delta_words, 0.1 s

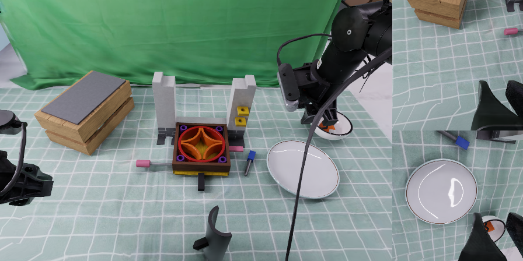R 250 345 388, 5 97 24, -6 -24 97, 35. L -247 333 197, 6 85 52, 99 1 -12, 27. Camera 517, 2 73 69, 100 -3 0

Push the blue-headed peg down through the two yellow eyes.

R left 31 down 17 near 17 tipnear 1 ccw 20 tipright 8 open 3 L right 0 close 1
